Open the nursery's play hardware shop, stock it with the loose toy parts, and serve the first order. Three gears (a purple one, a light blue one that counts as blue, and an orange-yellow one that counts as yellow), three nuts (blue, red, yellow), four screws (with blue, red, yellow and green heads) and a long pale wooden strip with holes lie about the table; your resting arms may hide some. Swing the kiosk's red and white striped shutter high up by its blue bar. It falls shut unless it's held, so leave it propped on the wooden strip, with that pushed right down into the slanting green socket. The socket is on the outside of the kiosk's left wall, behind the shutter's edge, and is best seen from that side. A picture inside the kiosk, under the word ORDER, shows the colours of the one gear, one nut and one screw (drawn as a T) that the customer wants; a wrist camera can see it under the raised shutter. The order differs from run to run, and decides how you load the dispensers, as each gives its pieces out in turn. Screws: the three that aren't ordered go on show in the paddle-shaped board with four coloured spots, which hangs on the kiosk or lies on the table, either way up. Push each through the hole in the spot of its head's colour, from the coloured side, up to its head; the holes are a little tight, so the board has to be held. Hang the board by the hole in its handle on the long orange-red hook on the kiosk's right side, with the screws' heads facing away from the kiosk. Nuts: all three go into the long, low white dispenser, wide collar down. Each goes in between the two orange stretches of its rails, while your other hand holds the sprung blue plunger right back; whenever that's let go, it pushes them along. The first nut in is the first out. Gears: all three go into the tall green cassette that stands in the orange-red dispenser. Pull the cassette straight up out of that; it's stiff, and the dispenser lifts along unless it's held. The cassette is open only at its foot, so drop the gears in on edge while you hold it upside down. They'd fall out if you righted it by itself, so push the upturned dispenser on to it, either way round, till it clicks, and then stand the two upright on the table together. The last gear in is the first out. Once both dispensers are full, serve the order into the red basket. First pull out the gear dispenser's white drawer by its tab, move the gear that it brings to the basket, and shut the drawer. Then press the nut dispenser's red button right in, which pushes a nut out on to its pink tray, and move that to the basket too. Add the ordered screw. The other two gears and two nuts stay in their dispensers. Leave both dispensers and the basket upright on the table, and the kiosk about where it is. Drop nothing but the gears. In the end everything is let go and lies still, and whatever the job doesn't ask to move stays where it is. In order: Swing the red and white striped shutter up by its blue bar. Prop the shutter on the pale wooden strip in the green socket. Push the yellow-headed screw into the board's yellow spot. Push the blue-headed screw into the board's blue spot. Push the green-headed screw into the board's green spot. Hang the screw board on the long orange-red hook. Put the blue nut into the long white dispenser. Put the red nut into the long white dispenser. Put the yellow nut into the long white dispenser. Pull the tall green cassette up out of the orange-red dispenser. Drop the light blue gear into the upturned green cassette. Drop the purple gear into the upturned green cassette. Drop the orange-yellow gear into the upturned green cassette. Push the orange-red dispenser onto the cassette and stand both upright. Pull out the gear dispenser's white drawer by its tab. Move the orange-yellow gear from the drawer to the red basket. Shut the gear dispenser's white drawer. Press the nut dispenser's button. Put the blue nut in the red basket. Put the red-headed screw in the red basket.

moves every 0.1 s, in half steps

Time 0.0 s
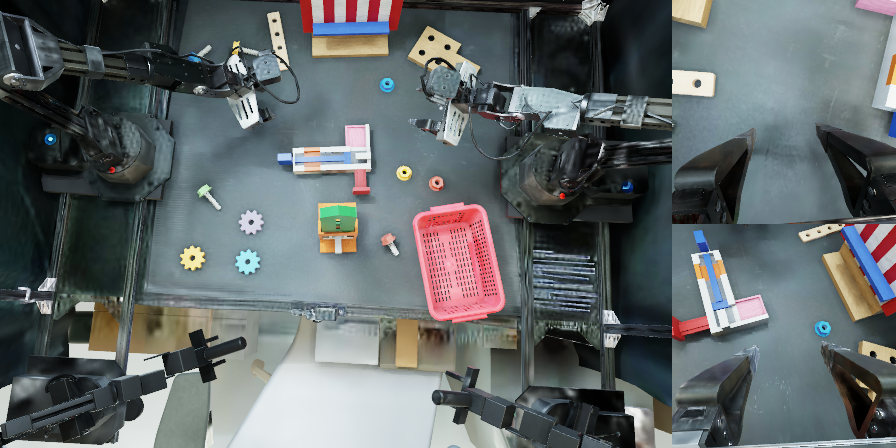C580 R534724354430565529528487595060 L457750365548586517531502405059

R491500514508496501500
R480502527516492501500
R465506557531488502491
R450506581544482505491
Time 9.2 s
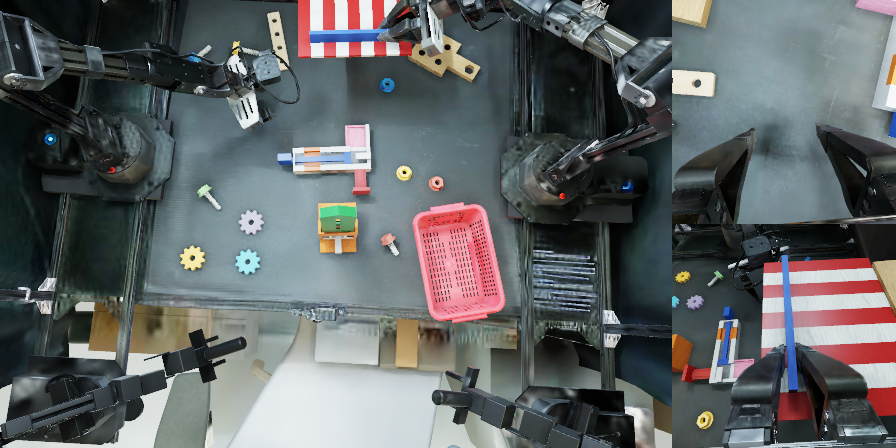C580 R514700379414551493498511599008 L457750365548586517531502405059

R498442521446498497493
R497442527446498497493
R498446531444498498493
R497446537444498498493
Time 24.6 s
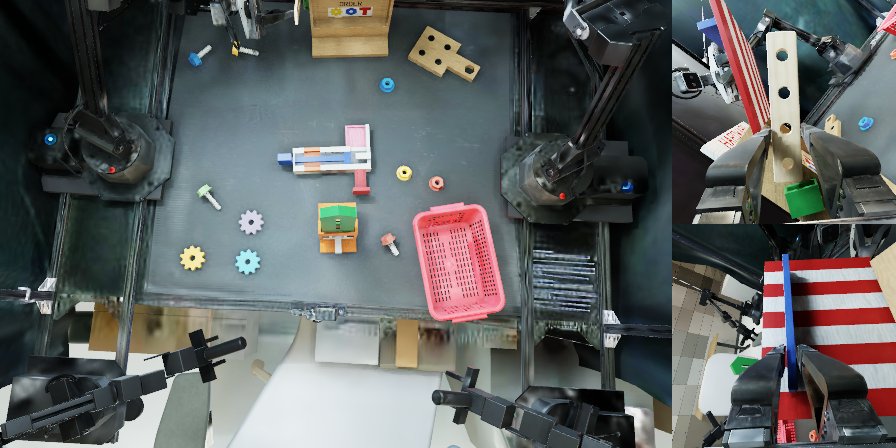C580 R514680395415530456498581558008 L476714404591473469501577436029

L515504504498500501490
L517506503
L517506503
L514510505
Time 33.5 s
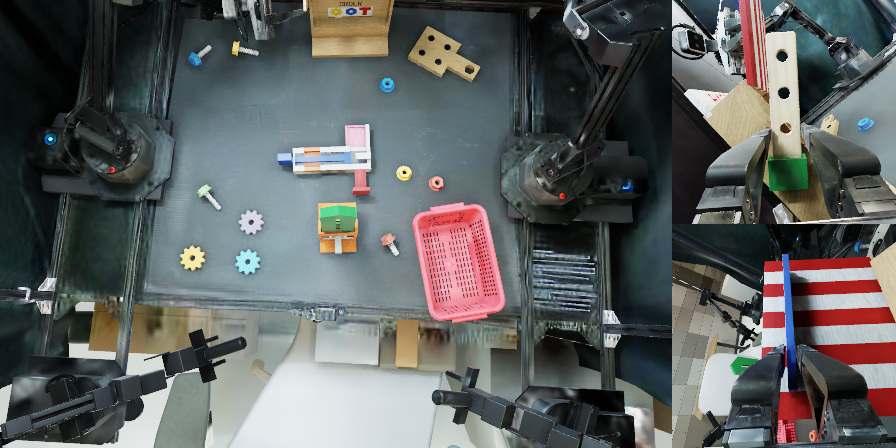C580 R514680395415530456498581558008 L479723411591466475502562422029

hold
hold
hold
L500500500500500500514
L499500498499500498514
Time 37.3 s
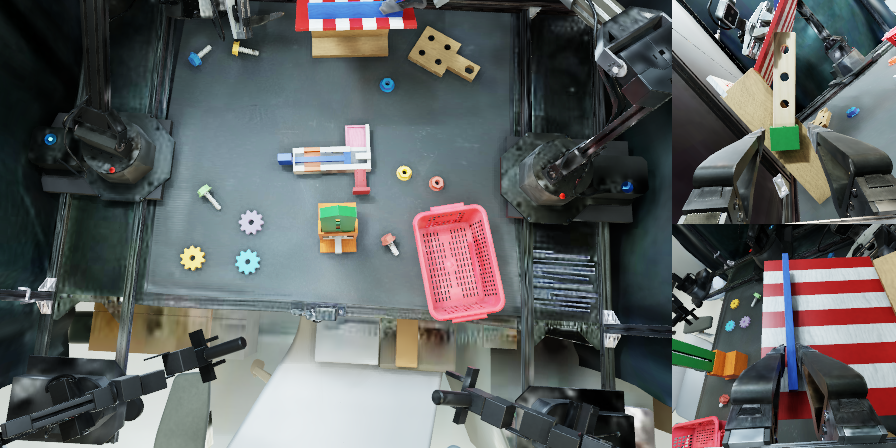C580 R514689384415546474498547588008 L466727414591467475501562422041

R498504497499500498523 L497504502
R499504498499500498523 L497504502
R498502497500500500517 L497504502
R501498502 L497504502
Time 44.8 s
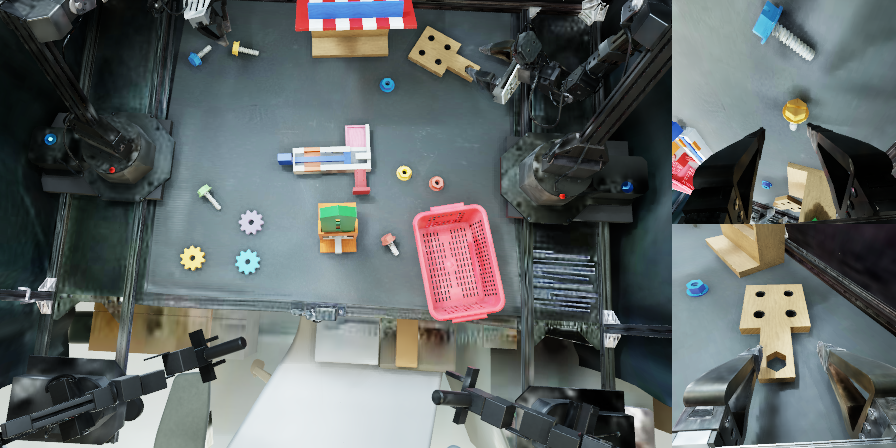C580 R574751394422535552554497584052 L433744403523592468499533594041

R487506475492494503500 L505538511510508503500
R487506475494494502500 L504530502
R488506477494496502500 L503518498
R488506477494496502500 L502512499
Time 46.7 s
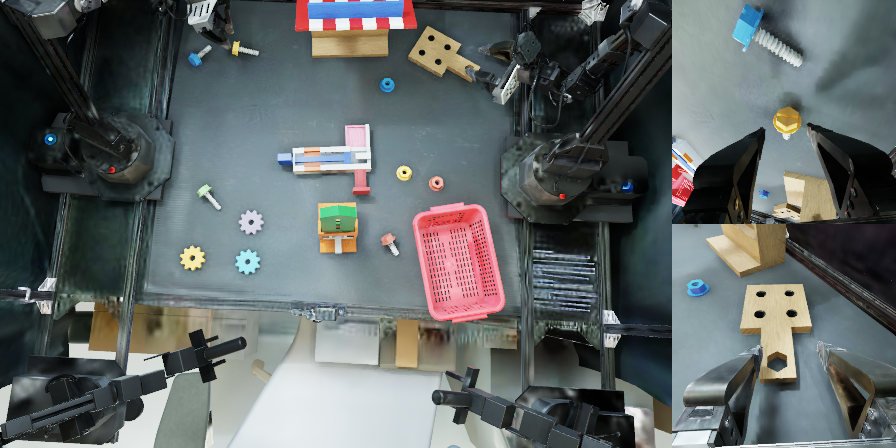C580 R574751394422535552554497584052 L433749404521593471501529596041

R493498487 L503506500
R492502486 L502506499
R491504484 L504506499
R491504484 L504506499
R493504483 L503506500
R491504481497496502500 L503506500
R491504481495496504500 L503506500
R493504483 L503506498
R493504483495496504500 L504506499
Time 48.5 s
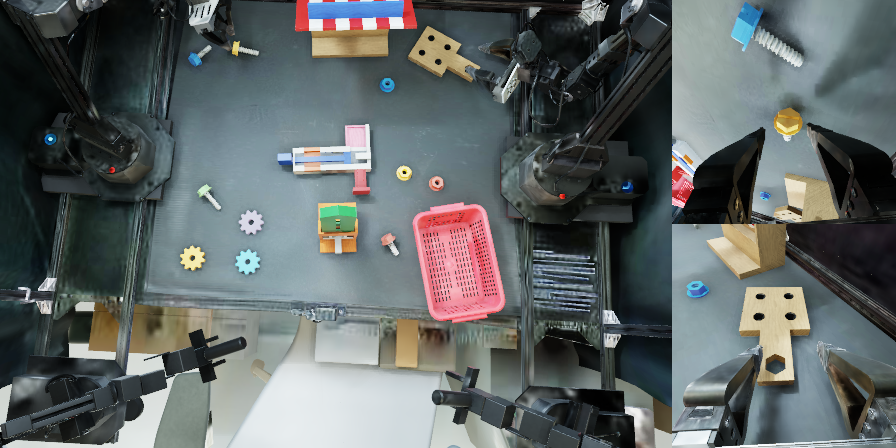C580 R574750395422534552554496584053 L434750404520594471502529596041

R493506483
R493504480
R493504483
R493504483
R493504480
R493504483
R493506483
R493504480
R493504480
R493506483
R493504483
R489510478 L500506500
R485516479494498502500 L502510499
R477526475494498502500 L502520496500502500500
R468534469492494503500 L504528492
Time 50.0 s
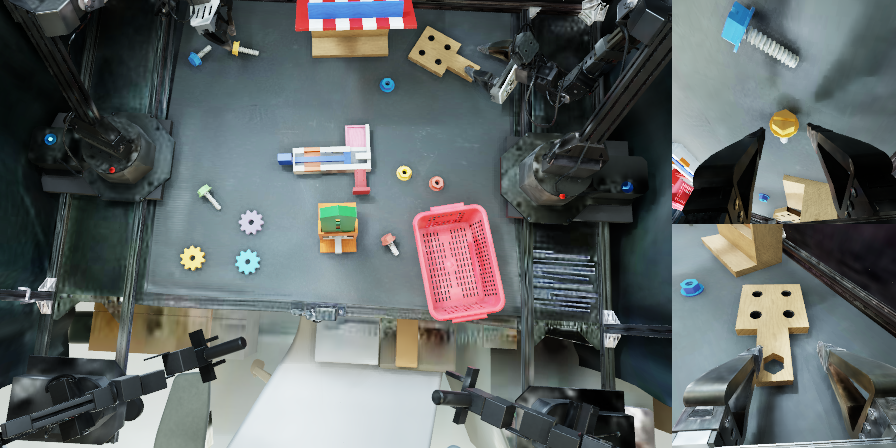C580 R573753395422535553555496583053 L434752405520594472503528596041

R468538469492494503500 L505528486
R470538472492494503500 L504524485
R473538470492494499500 L501516487
R474544467489492495500 L499510488
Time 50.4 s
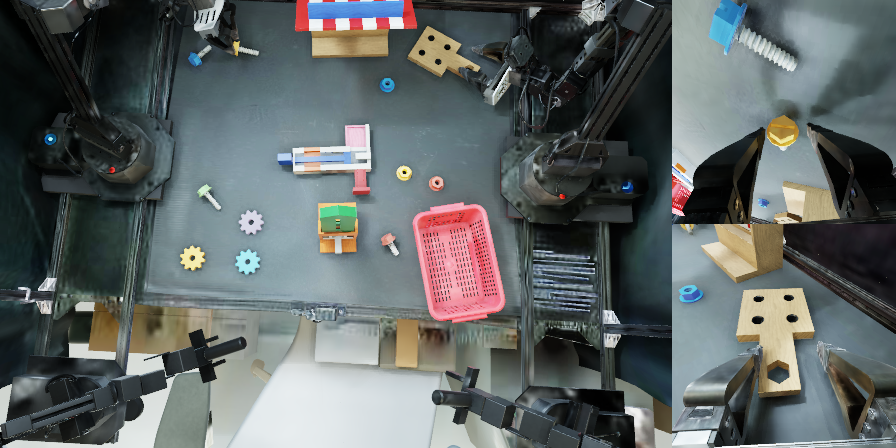C580 R570753396422530555557497582053 L435755404520594472503528596041

R480542465488490494500 L499506491
R482542461487488492500 L497504490
R483542460487488492500 L497504490496500501471
R483542460487490492500 L497506490496500501471
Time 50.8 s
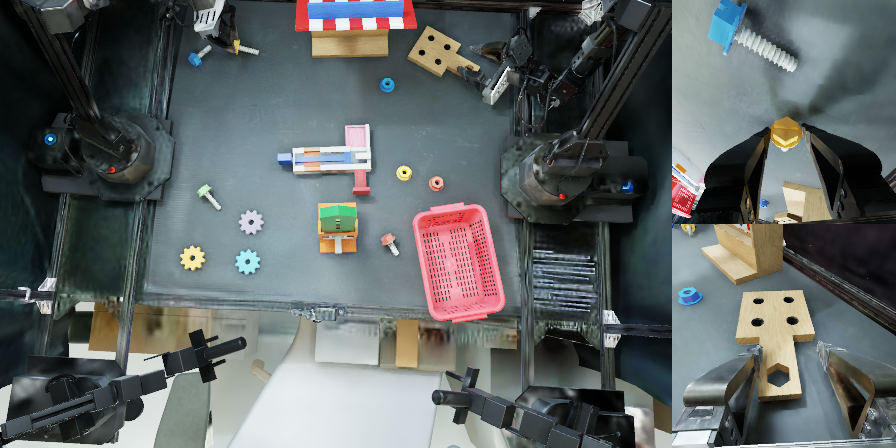C580 R570753396422529555557497582053 L435755404520594472503528596027

R485542459487490492500 L497506490496500501482
R486542461486490491500 L497504492498500501489
R485542459486490491500 L497504490497500502489
R485542459486490491500 L497504492497500502489
R488538467486490491500 L496504491
R494534475486490491500 L497504492
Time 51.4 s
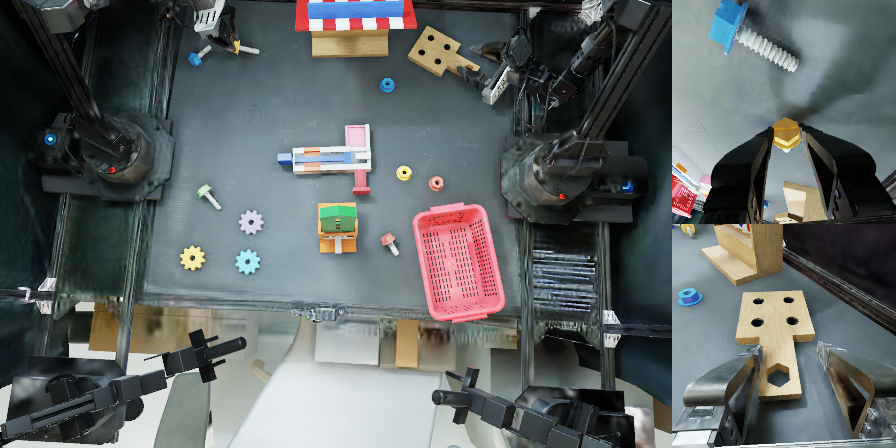C580 R570753397421528555557497582053 L435755404520594472503528596024

R493534473486490491468 L497504492
R494536472487490489468 L497504492
R496534471487492489480 L497504492
R500532476489496491500 L497504492
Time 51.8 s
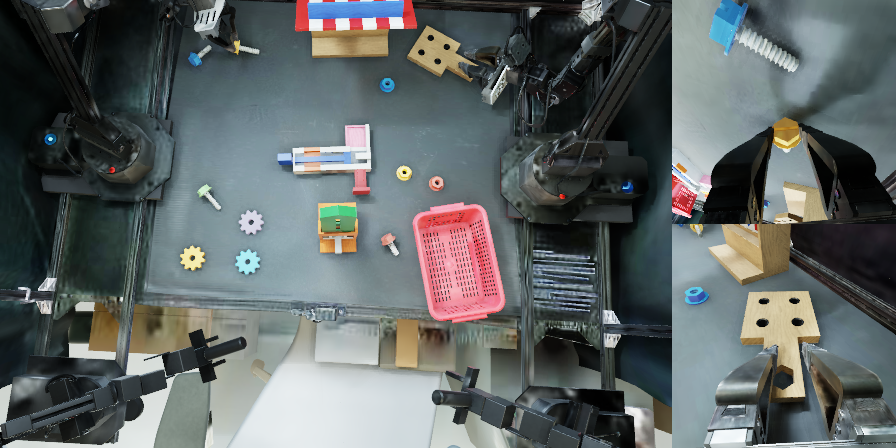C580 R568753396420529552554497584022 L435755404520594471503528596024

R501530474487498489500 L497504492
R503528473487498492500 L497504492
R503528473487498492500 L497504492
R501526474488498494500 L497504492
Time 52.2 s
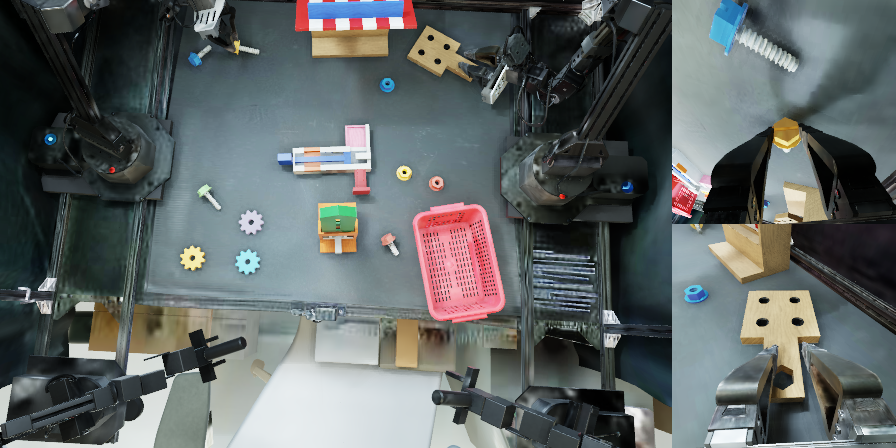C580 R568753396420530552553497585022 L435755404520594471503528596024

R501528474488498494500 L497504492
R501528474486498495500 L497496492
R501528474488498494500 L497486492
R501528474488498494500 L498466494
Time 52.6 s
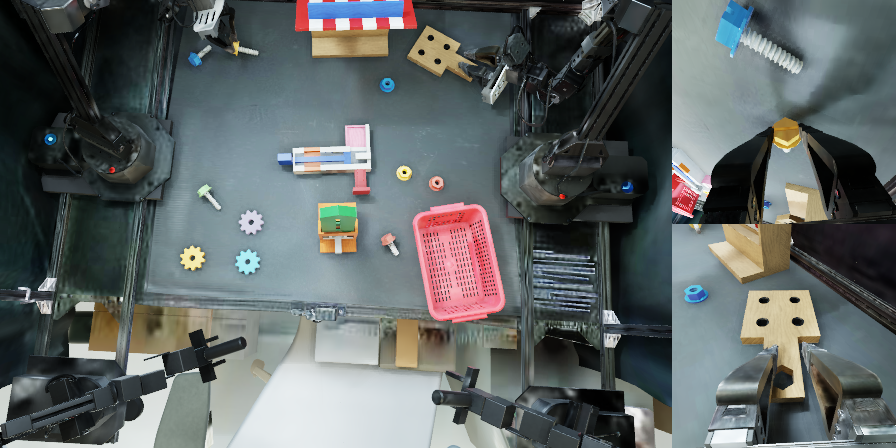C580 R568753396420530552553497585022 L434754403519593470504530595024

R501528474488498494500 L500448497
R503520473488498494500 L502446499
R501512474488498494500 L500456500
R501496474488498497500 L502472499
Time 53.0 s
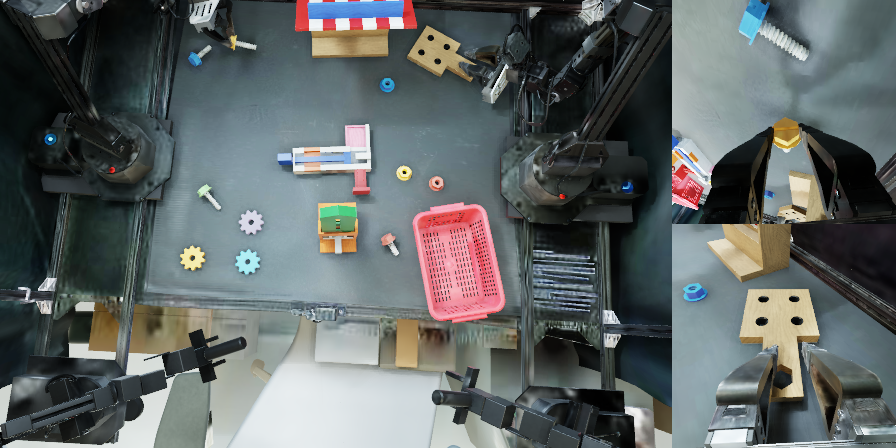C580 R569753396421533551553497585022 L434748403519593470504530595024

R501478474489498498500 L500482500
R497462475493498500500 L502490499
R497456475494498499500 L500490500
R496468474494496499500 L500492500
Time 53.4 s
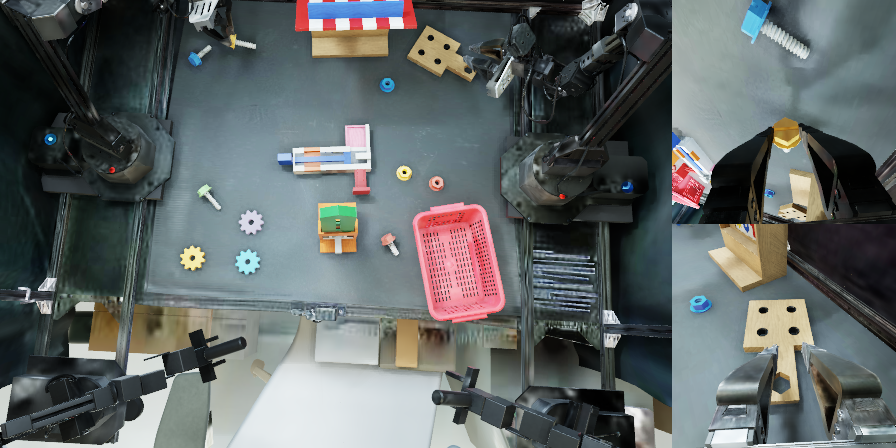C580 R569746396422534552554498584022 L434747403519593469504530595024

R494480475496496501500 L501492502
R495496476496496501500 L502490499
R495504476493496500500 L503492500
R496510478493496500500 L500492500
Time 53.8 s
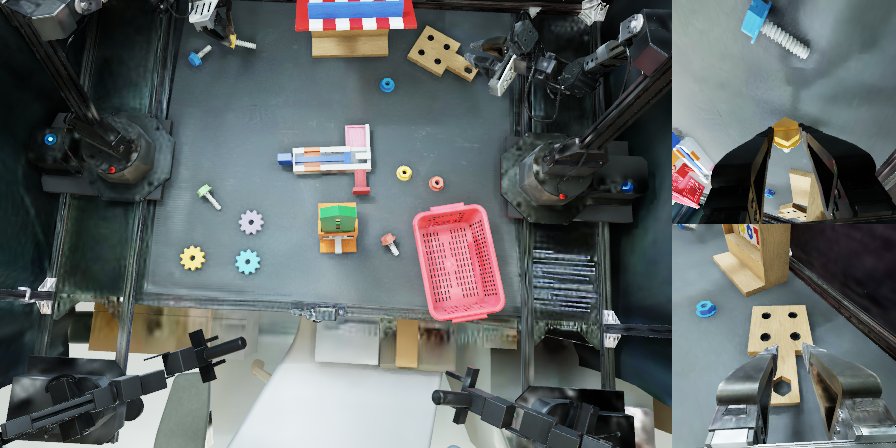C580 R569743395421535551554497584022 L434747403519593469504530595024

R496510478493498500500 L502490499
R496510481494498502500 L502492499
R495510479494498502500 L502492499
R495508479494498502500 L502492499
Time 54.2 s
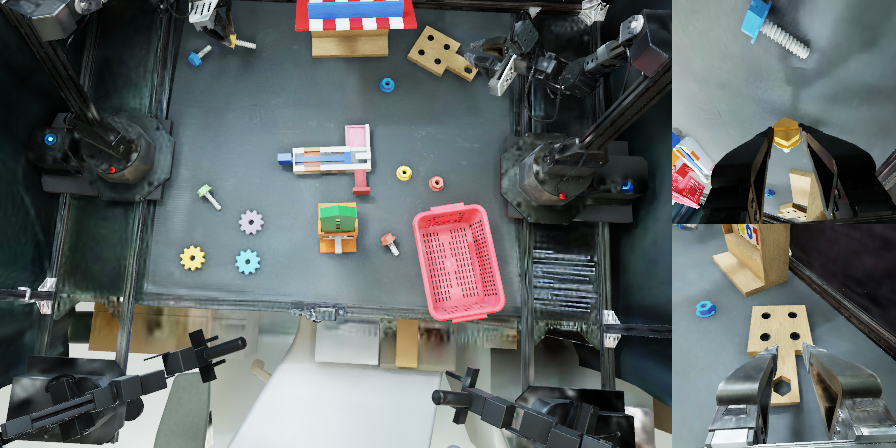C580 R569743395422535551554497584022 L434747403519593470504530595024

R495510479494496502500 L500492500
R494510477494496502500 L502492499
R495510479494496502500 L502494499
R496510481494498502500 L500494500
R496510478493498500500 L502494499
R495508479494496502500 L502494499
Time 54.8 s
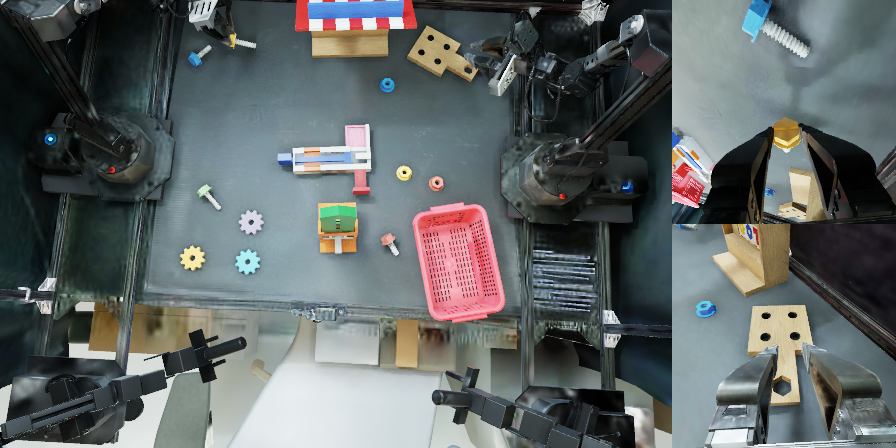C580 R569743395421535551554497584022 L435747403519593470504530595024

R495510479494496502500 L502494499
R495510479494496502500 L500496500
R496510481494498502500 L500496500
R496508481494498502500 L500496500
R496508481494498502500 L500494500
R496510481494498502500 L502494499
R496510481494498502500 L502496499
R495510479493496500500 L500494500
R495510479493496500500 L502494499
R495510479494496502500 L500494500
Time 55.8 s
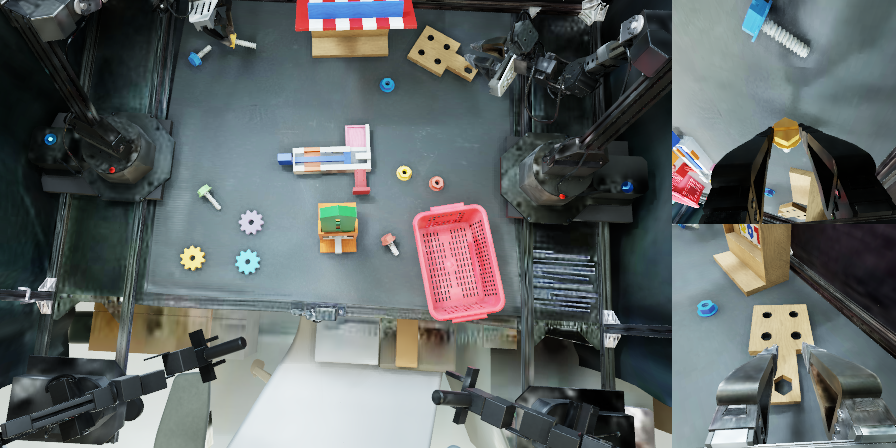C580 R569743395421535551554498584022 L435747403519593470504530595024

R496508481 L502496499
R496510481 L500494500
R496510481 L500494500
R496510481 L502496499
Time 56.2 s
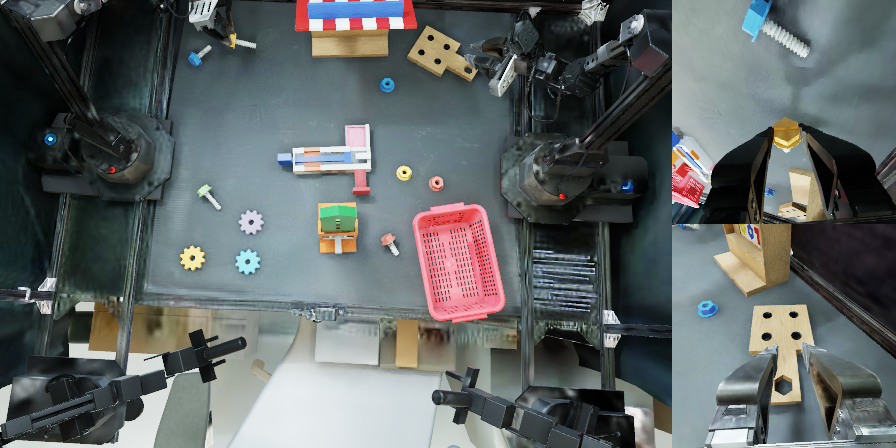C580 R569743395421535551554498584022 L435747403519593470504530595024

R505512476496498501514 L502496499
R516514471496498501514 L502496499
R521524465493498500524 L500494500
R519530461493498500517 L500496500
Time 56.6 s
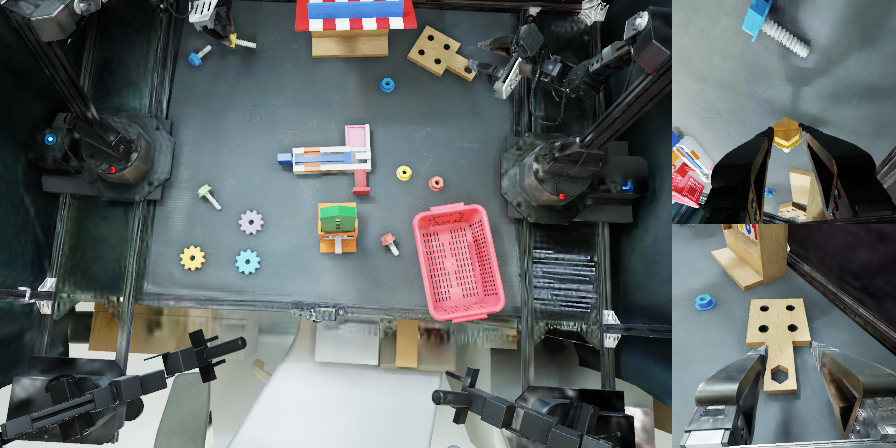C580 R573745394422535552554497584046 L435746403519593470504530595024

R504532468494496502512 L500496500
R491534474492496503500 L502496499
R488530479492496503500
R484524482495496504500
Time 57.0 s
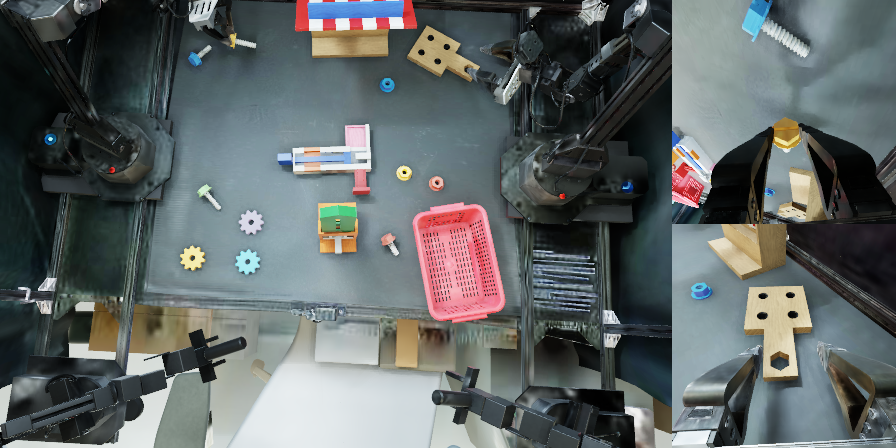C580 R574749393422536552555498584053 L435746403519593470503530595024

R483516480495494504500
R484508482495494504500 L502496499
R489506481497496502500
R488506479497496502500
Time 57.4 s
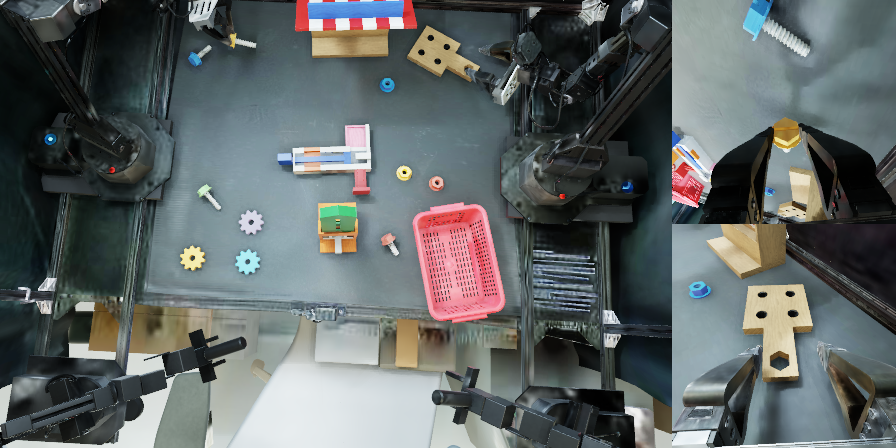C580 R574750393422535552555498583053 L435746403519593470503530595024

R488506479494494502500
R485506476494494502500
R486506478494494502500
R488504479497494502500
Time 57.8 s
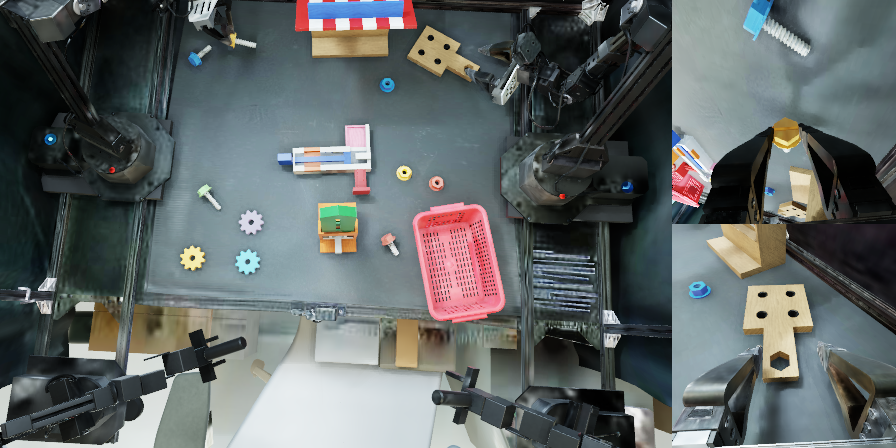C580 R574750393422535552555498584053 L435746403519593470503530595024

R489504478496494501500
R488504479497494502500
R489504478496494501500
R488504479495494504500
R488504479495494504500
R489506478494496502500
R492502486497496502500
R495496489500498500500
R493498487
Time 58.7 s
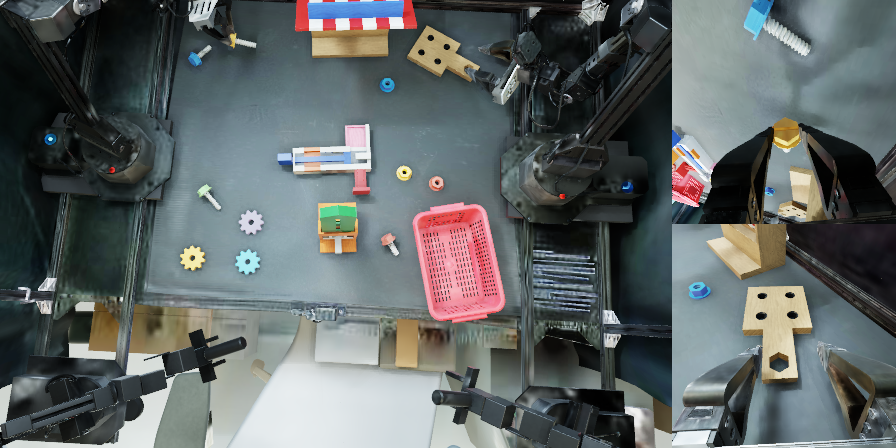C580 R574750394422535553555497583053 L435746403519593470503530595024

R494500485
R491504481497496502500
R490504480495494504500
R490504480495496504500
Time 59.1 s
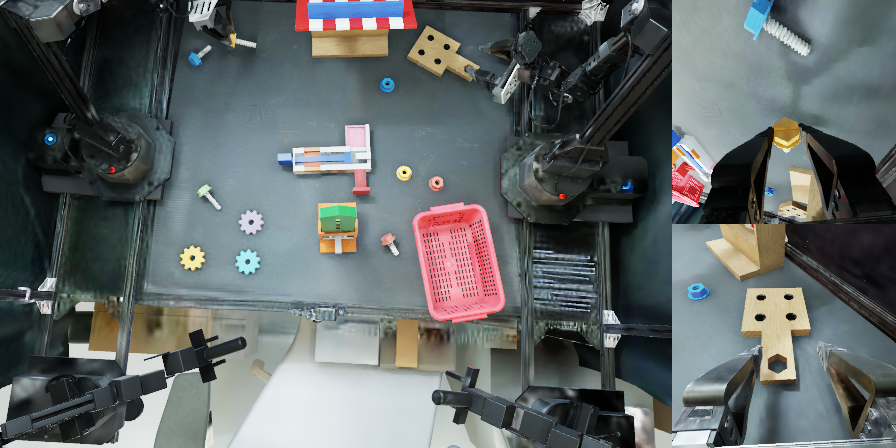C580 R574749394422535553555496584053 L435746403519593470503530595024

R491506481495496504500
R493506483497496502500
R491506481496496501500
R493504483496496501500
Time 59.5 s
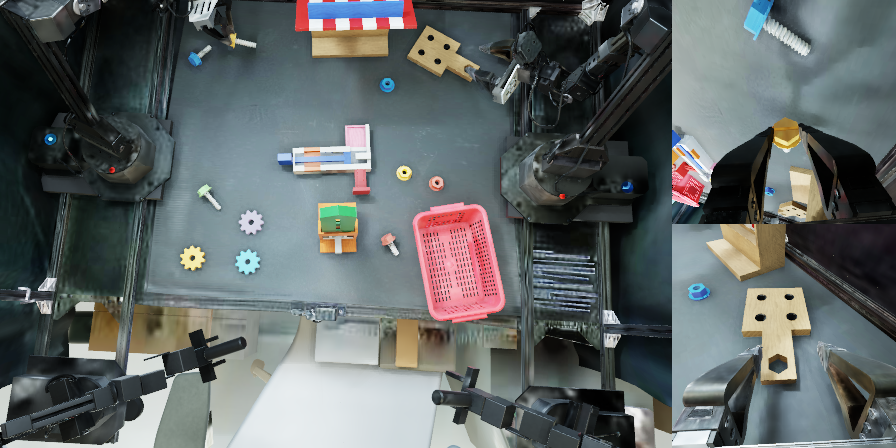C580 R574749394422535553555496584053 L435746403519593470503530595024

R493504483497496502500
R491504481495496504500
R491504481495496504500
R493506483496496501500
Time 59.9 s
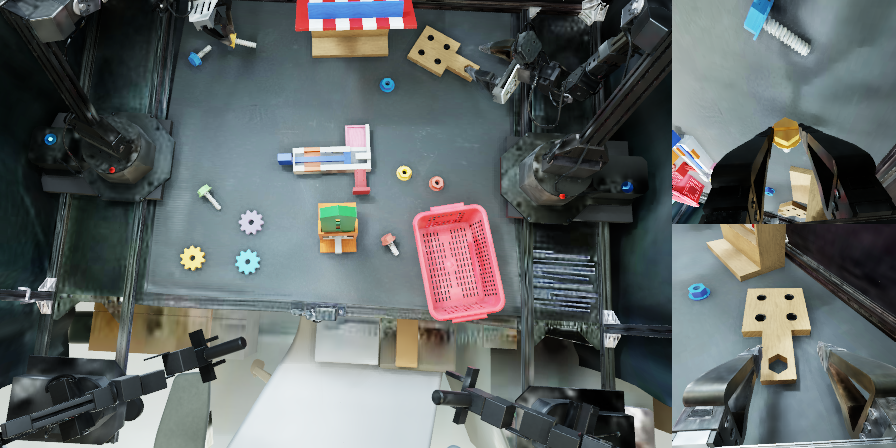C580 R574749394422535552555496584053 L435746403519593470503530595024

R493506483496496501500
R493506483495496504500
R493504483495496504500
R493504483
R493504483
R494504485
R494504485
R494504485
R493504483
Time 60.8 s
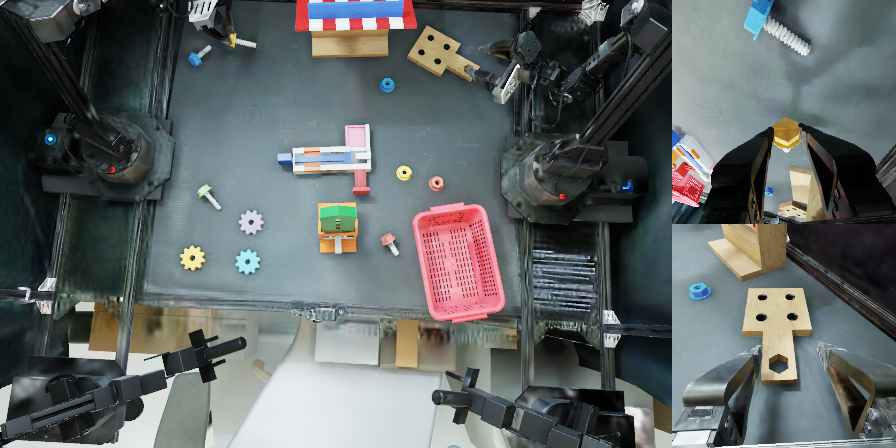C580 R573749394422535552554496584053 L435746403519593470503530595024

R493504483
R495504486
R494504485
R494506485
R494504485
R494504485
R495504486
R495504486
R495504486
R494504485
R495504486
R494504485
R494504485
R495504486
R495504486
R495504486
R495504486
R495504486
R495504486
R491510484
R487516482
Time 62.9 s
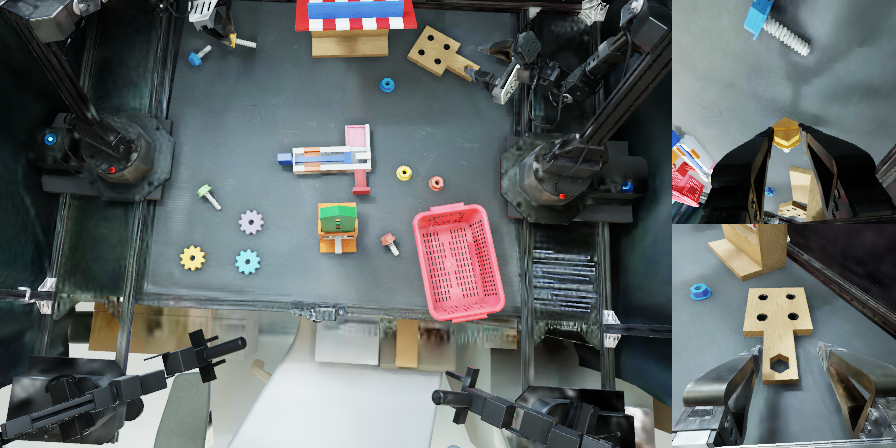C580 R573750394422534552555497584053 L435746403519593470503530595024

R480526482
R471534481496496501500
R470536482494494502500
R470536482494494502500
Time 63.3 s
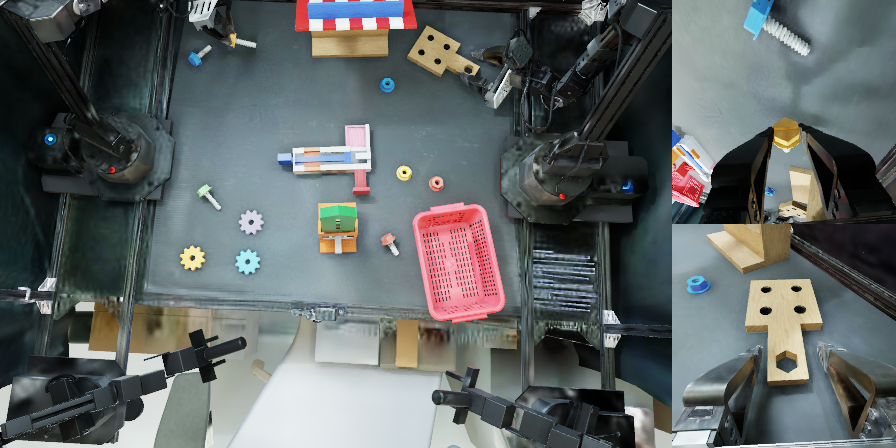C580 R570755393422535552555499584053 L435746403519593470503530595024

R476528488496496501500
R481520487
R485512486
R489510485
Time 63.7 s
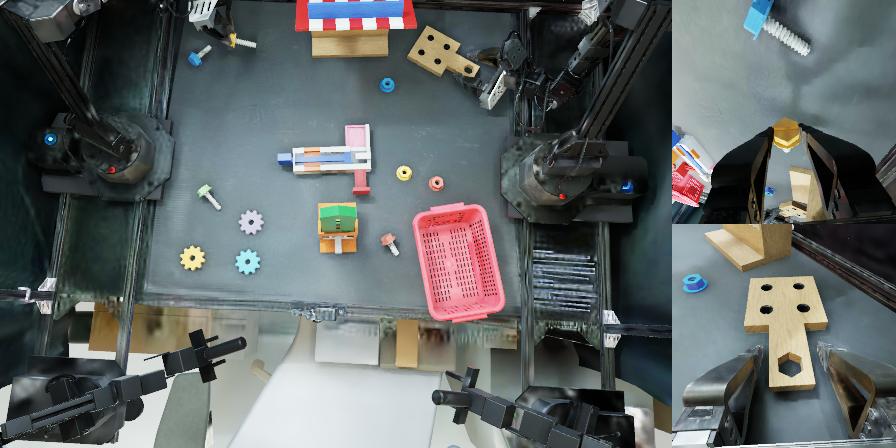C580 R569757394422534552555499583053 L435746403519593470503530595024

R490510483496494498500
R491508481496494498500
R496506488496494498500
R500502493494496499500
R500502493494496499468
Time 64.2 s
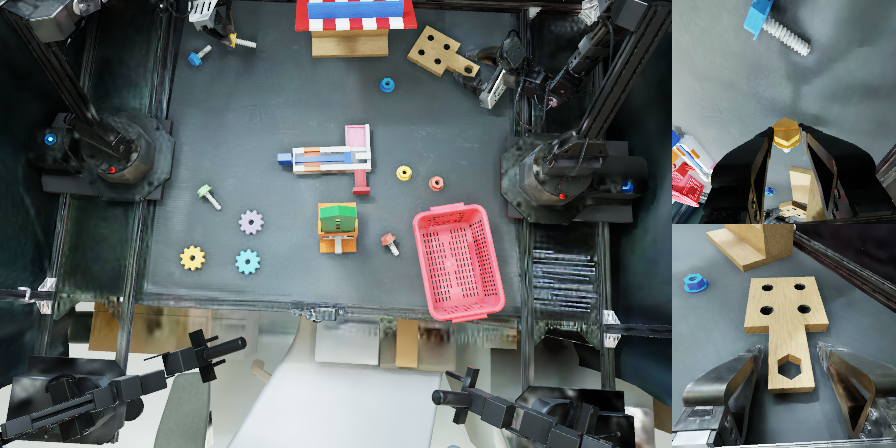C580 R568757394421535551554499584047 L435746403519593470503530595024

R500502490497498500468
R499502488497498500480
R500502490497498500484
R499502488497498500484
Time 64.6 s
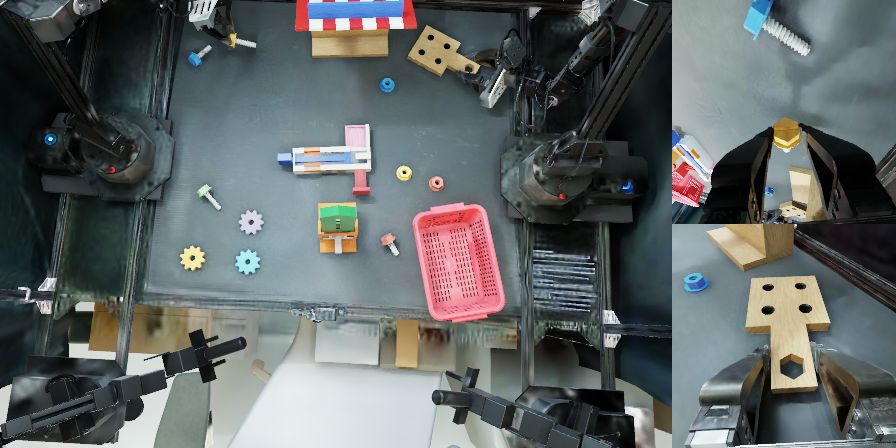C580 R568757394421535550553499585038 L435746403519593470503530595024

R499502488497498500484
R499502491
R499502488
R499504488
R500502490
R499502491
R499502491
R499494488
R499486491
R497470490
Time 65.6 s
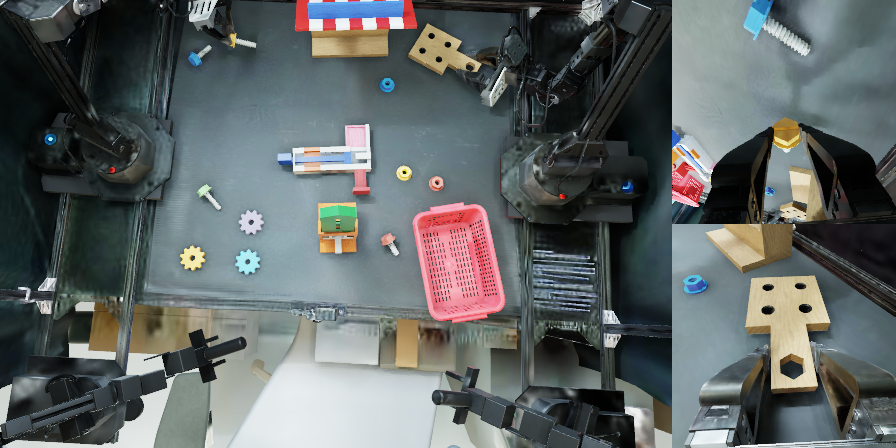C580 R569755395421536550554499584038 L435746403519593470503530595024

R495458486
R497452482
R497452482
R497464482
